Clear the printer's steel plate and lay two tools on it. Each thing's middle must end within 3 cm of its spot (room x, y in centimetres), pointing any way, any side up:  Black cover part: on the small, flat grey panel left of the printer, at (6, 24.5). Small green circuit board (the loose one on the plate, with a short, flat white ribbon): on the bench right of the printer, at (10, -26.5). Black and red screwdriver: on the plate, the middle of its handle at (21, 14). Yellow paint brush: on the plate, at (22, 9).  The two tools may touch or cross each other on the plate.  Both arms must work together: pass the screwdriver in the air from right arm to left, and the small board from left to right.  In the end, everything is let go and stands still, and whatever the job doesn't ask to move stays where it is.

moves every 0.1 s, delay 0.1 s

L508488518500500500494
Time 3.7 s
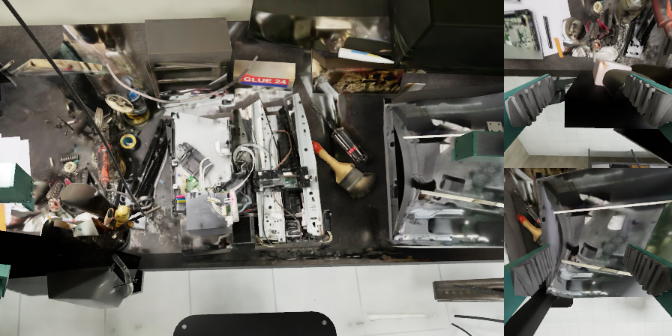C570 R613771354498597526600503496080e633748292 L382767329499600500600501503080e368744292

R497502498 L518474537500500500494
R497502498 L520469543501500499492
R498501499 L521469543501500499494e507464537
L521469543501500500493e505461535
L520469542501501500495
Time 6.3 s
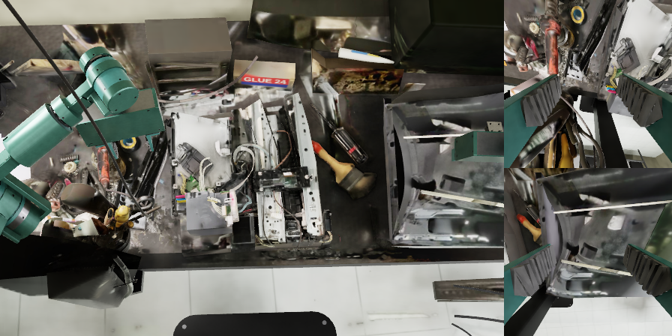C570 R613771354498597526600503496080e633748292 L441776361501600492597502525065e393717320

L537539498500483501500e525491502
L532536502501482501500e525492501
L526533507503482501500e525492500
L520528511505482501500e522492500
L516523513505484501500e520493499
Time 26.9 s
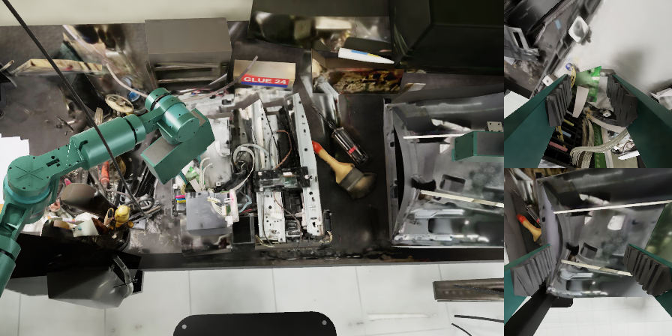C570 R613771354498597526600503496080e633748292 L465810360510599490574500567040e413709322

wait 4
L499501500
hold
L498501500
L498501500
L498502500
L498502500
L498501500
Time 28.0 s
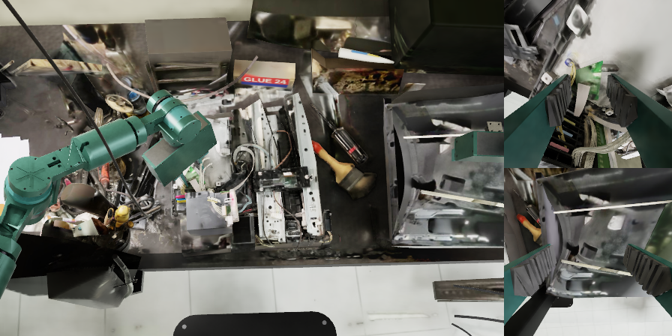C570 R613771354498597526600503496080e633748292 L466811359510599489575500566040e413709322

hold
L499501500
L500502499
L500503500
L500503500
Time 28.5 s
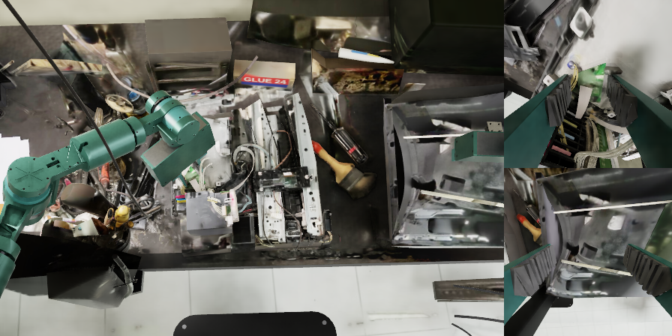C570 R613771354498597526600503496080e633748292 L465811359510599489575500566040e413710322

L500500500
L500500500
L500500499
L500499500
L499499500
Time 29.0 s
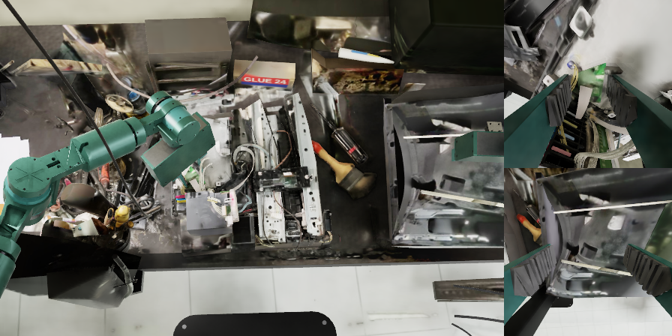C570 R613771354498597526600503496080e633748292 L465811359510599489575500566040e413710322

hold
hold
hold
hold
L500500500500500500495
L501500500500500500495
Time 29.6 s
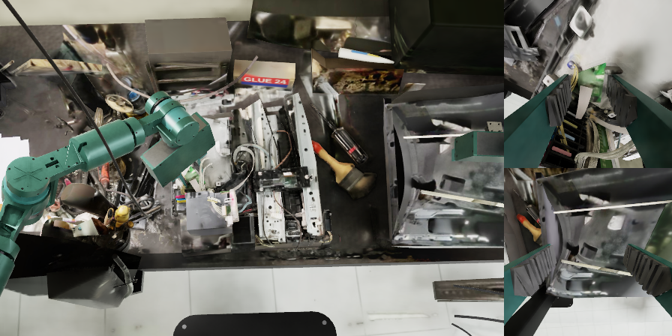C570 R613771354498597526600503496080e633748292 L465811359510599489575499566038e412710322

L500500500500500500494
L500500500500500500494
L500500500500500500494
L500500500500500500494
L500500500500500500494
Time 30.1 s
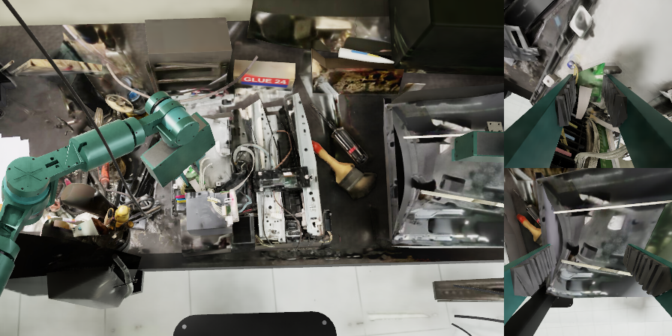C570 R613771354498597526600503496080e633748292 L465811359510599489575499566030e412710322

L500500500500500500495
L500500500500500500507
L500487504
L501474507
L515472505500492499500
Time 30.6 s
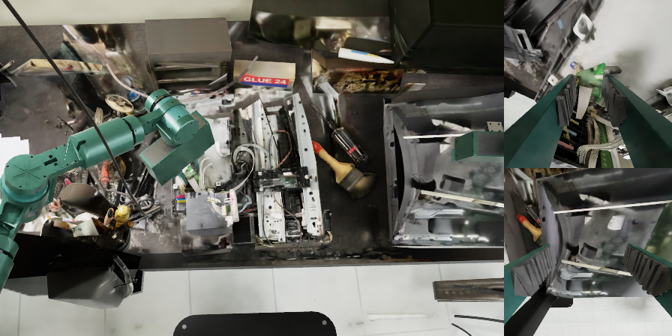C570 R613771354498597526600503496080e633748292 L464808360509599489576500565030e412708323

L529474502501485498500
L532475501502484497500
L532475501501483497500
L532475501501483497500
L533475500502484497500
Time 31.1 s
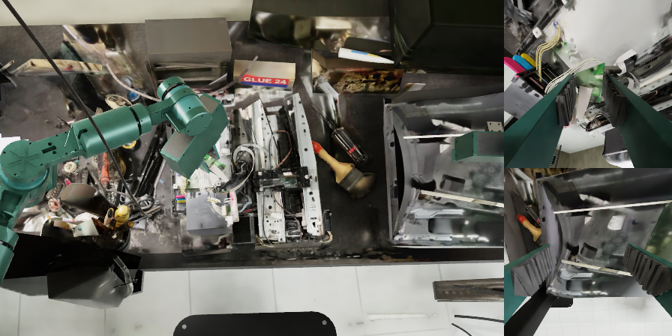C570 R613771354498597526600503496080e633748292 L478794361516599494553497585030e414700325

L533475501501484498500
L533475501501484498500
L519485500501491498500
L504496500
hold
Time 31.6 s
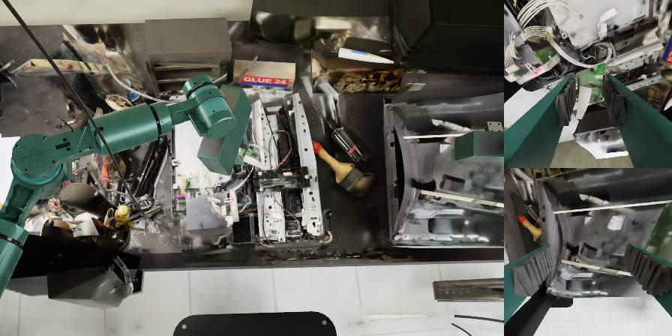C570 R613771354498597526600503496080e632749292 L494783361522598500531493595030e421693325

hold
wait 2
R500500500500523506489
R500500500499545512489
R499501499498550513486
R498500500499550513490
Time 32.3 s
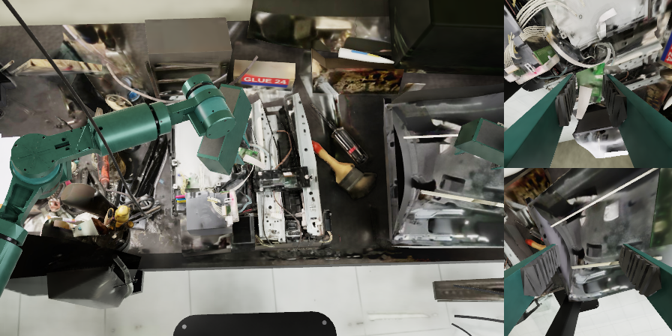C570 R614771354499597526588513454066e624751292 L494783361522598500531493595030e421693325

R498500500500550514486
R498500500499550514490
R498500500499550513486e464498504
R499500500499550513490e464496504
R499500499499527508500
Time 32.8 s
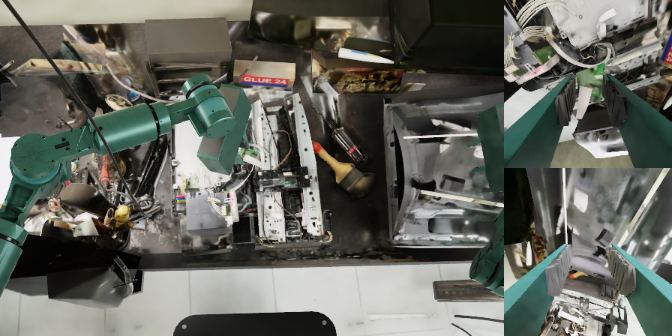C570 R614771353499597525504525403041e604752293 L494783361522598500531493595030e421693325

R498500500500505502500
hold
hold
R497500501e499500500
R489501506500500502500e497498502
R478502512500500504500e493496504
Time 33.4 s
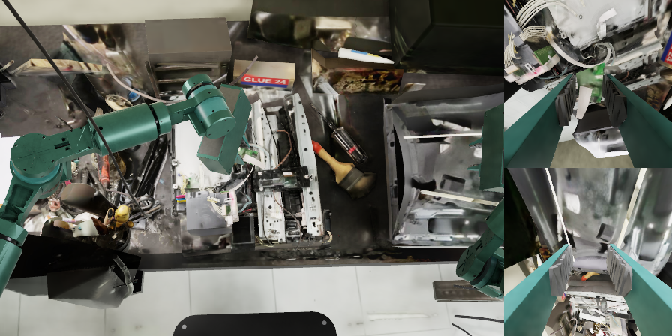C570 R613771354498597525488525404039e598751294 L494783361522598500531493595030e421693325

R467503517499500505500e489495505
R456504520499500506500e486493506
R446503521499501507500e484492506
R438503521498501507500e482490508
R431502519497500507500e480488508
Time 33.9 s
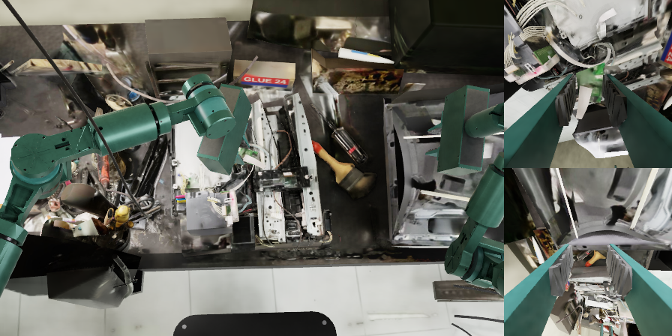C570 R590774363488597523483521404039e592747296 L494783361522598500531493595030e421693325

R425501514497501507500e480487508
R422501509497501506500e479486507
R422501504496501504500e479485507
R423501499496501503500e480484508
R427501494497502502500e481485506
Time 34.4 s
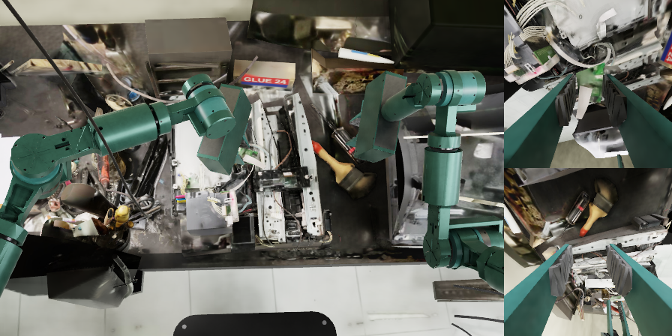C570 R549775368478596517478512403039e581740300 L494783361522598500531493595030e421693325

R433502490497503501500e481485505
R441504487497503500500e483485504
R449505486498503499500e485486504
R457505486499503499500e487488503
R466505487499503498500e489489502
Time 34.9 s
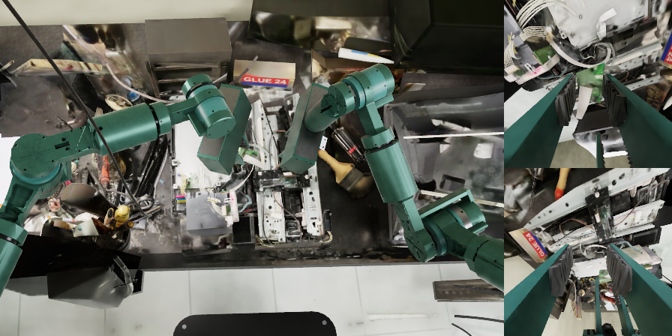C570 R516778362479597513471507404039e572733303 L494783361522598500531493595030e421693325

R474504490500503498500e491490502
R482502493e494494501
R491502495e496497500
R497501498e498498501
hold
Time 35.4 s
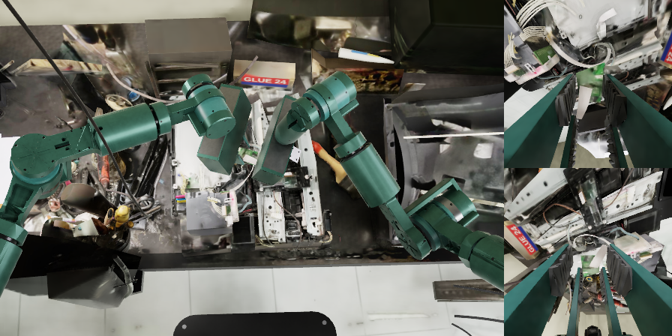C570 R506779358481597514468507405039e568730303 L494783361522598500531493595030e421693325

hold
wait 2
R497507502e497498500
R492521504500498499500e495498499
R491523503500497499500e495498499
R495511501e498499499
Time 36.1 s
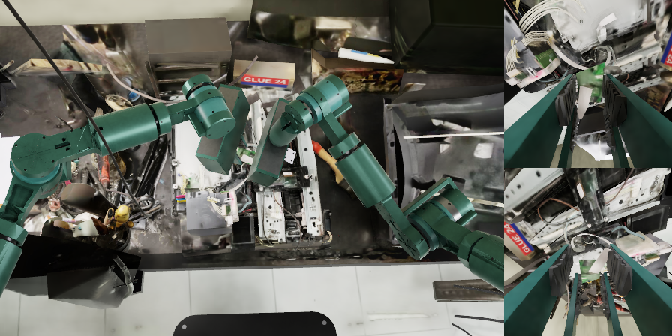C570 R503785358481597513470507405039e567729303 L493783361520598501531493595030e421693325

R499502500
hold
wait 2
R500500500500499500495
R500500500500500500495
R500500500500500500494
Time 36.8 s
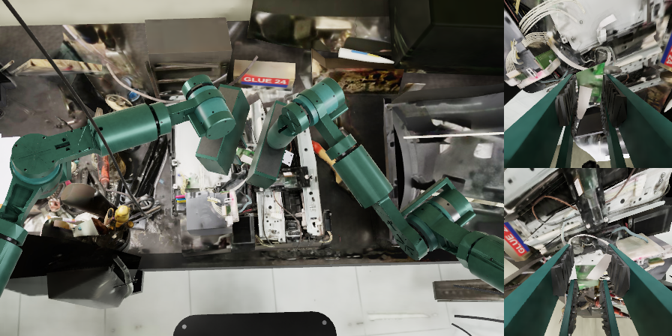C570 R503787358481597513471507405036e567729303 L493783361520598501531493595030e421693325

R500500500500500500494
R500500500500500500494
R500500500500500500494
R500500500500500500494
R500500500500500500495
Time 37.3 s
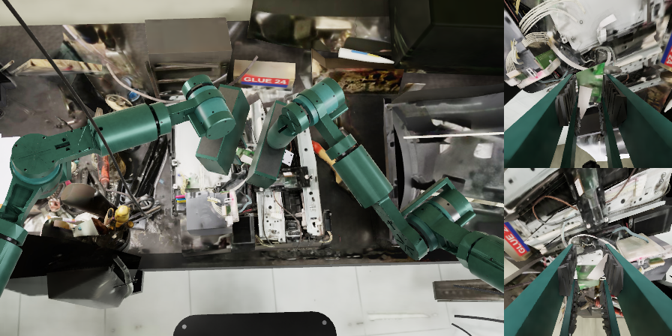C570 R503787358481597513471507405030e567729303 L493783361520598501531493595030e421693325

R501500500500500500507
hold
hold
hold
hold
L500501500500500500514
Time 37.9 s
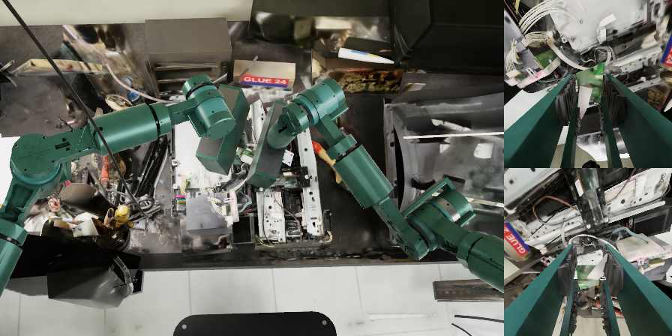C570 R503787358481597513471507405030e567729303 L493783361520598501531493595030e421693325

L500500500500500500513
L500500500500500500507
hold
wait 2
L498490500500501500507
L496480500500500500507
